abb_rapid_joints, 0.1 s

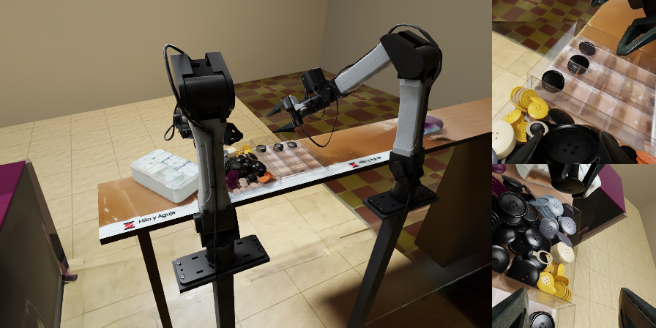R joints 15 100 55 4 -53 -82, 364 -40 137, 23 89 -40, 74 10 66, 58. L joints -6 95 49 -3 55 29, 353 98 126, 29 -86 -43, -88 -41 23, 35. Camera -449 403 578, 77 -33 -55, -39 -92 0
T_ROB_R: MoveAbsJ [14.8,100.1,54.5,3.9,-53.0,-81.8], vmax, fine, tool0;
T_ROB_R: g_MoveTo 57.8;
T_ROB_L: MoveAbsJ [-6.0,95.2,49.2,-2.8,55.2,28.6], vmax, fine, tool0;
T_ROB_L: g_MoveTo 35.0;

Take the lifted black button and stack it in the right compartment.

T_ROB_R: MoveAbsJ [14.5,102.1,51.0,18.3,-65.1,-80.7], vmax, fine, tool0;
T_ROB_R: g_MoveTo 58.1;
T_ROB_L: MoveAbsJ [-7.2,97.8,45.1,17.4,67.9,9.5], vmax, fine, tool0;
T_ROB_L: g_MoveTo 25.2;
